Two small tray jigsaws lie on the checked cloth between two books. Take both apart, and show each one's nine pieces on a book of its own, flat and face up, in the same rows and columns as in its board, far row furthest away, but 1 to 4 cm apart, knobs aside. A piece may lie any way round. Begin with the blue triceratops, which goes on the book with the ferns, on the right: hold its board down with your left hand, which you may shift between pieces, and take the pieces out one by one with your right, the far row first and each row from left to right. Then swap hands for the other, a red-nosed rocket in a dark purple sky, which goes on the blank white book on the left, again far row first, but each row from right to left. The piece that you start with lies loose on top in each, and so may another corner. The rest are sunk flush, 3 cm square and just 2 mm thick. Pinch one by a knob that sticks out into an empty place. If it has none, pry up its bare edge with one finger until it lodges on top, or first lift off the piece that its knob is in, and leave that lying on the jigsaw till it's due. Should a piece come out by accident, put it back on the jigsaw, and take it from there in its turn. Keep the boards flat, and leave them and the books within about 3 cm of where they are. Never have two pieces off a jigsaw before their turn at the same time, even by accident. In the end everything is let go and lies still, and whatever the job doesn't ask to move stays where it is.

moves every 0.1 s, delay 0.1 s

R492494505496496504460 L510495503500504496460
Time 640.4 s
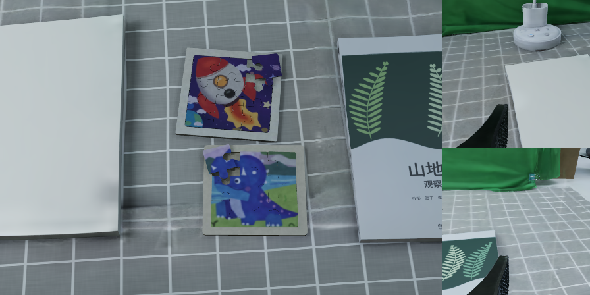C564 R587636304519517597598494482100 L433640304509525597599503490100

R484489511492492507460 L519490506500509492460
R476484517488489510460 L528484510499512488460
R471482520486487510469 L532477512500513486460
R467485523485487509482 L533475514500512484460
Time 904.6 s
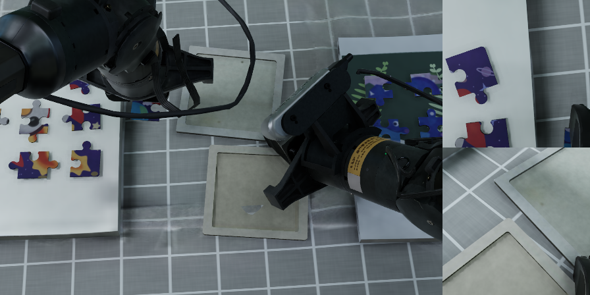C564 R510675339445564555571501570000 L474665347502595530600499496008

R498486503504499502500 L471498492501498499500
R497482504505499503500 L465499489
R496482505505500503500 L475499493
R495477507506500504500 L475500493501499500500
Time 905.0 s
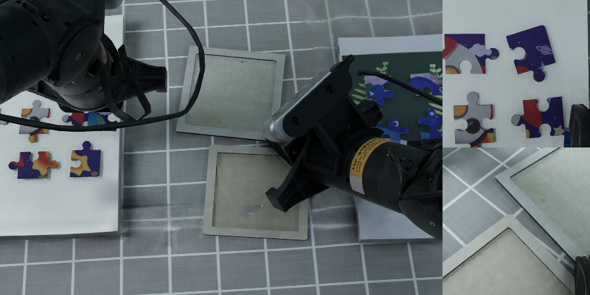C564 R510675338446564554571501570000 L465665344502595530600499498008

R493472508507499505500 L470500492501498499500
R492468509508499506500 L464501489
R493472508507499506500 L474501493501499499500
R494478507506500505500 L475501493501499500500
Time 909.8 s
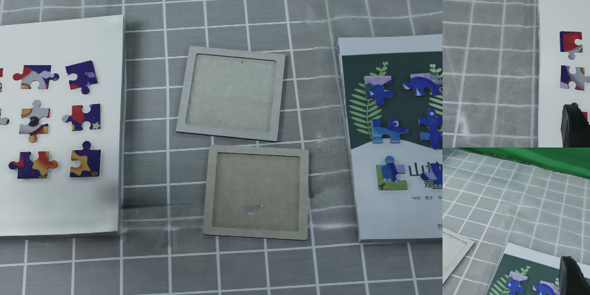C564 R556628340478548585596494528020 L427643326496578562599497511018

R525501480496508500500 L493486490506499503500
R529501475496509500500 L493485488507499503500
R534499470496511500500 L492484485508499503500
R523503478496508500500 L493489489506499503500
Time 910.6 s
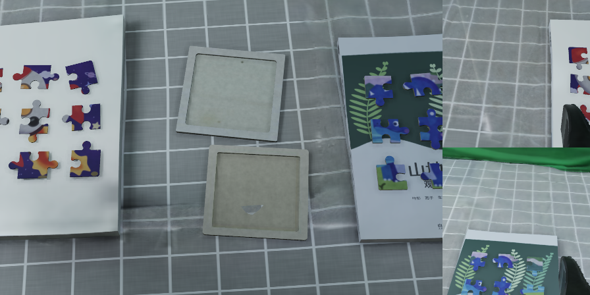C564 R573623326495548587600498507020 L423636320490567573599500513018

R514510476494506502500 L496493490504499502500
R510512479494505502500 L497496491503499501500
R508514482494504502500 L497498492502499501500
R505513484494503502500 L498499493
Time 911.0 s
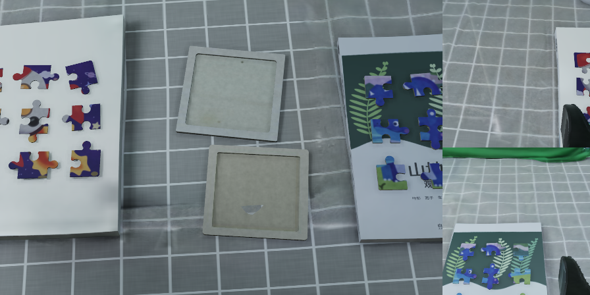C564 R577623319500550587600499501020 L421634317488563576599502514018

R505512487495503501500 L498498494502499501500
R503511488495502501500 L498498494
R504511488495502501500 L498498494
R504511488495502501500 L498498495501499501500
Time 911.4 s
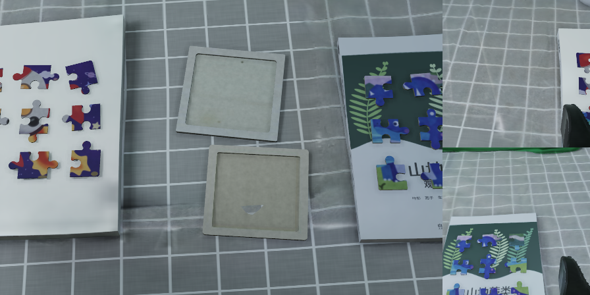C564 R578624316502551586600500498020 L421634316487562577599502515018

R503511489495502501500 L499499495
R501511492496501501500 L499499496
R500510494496500501500 L500499497
R499509496497500501500 L500499497
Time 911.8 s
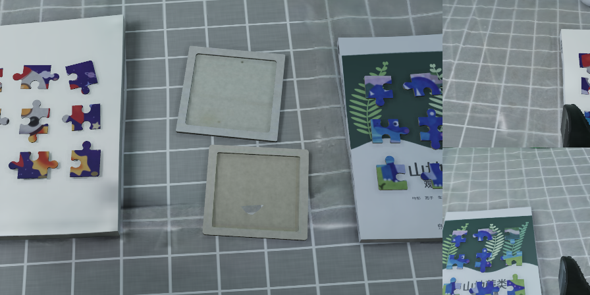C564 R580625315503553585600501496020 L420634315486561578599502516018

R499508496497500501500 L499499497
R498508496497500501500 L500499498
R498508496
R499506497
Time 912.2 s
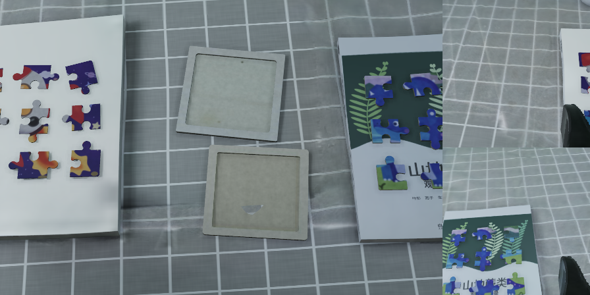C564 R580626314503553584600502495020 L420634314486561578599502516018

R500504498
hold
hold
hold
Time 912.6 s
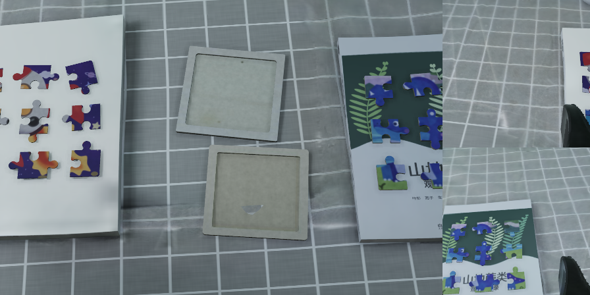C564 R579627314503555584600502495020 L420634314486562578599503516018

hold
hold
hold
hold
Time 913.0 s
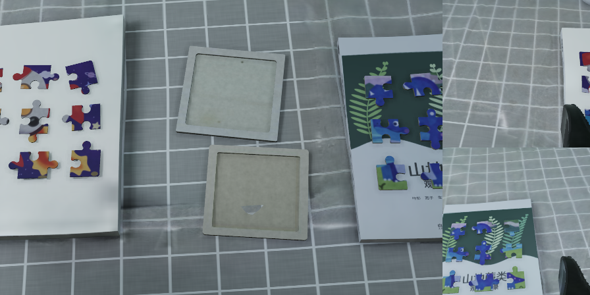C564 R579627314503555583600501496020 L420634314486562578599502516018

hold
hold
hold
hold
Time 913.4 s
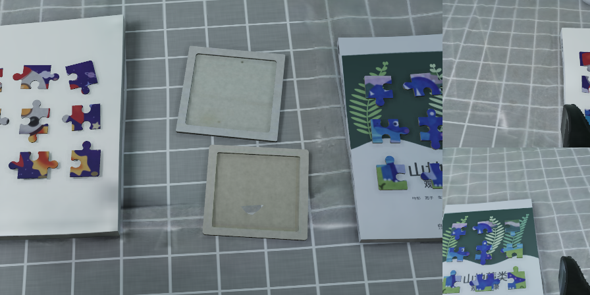C564 R579627314503555583600502496020 L420634314486562578599502516018

hold
hold
hold
hold
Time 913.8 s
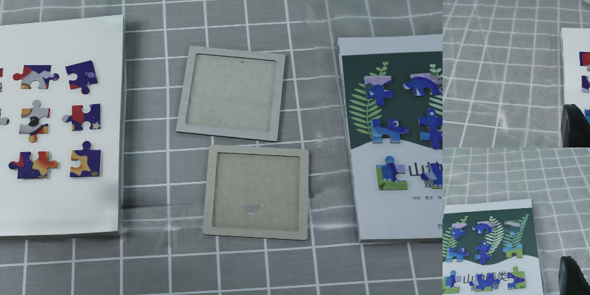C564 R579627314503555583600502496020 L420634314486562578599502516018

done
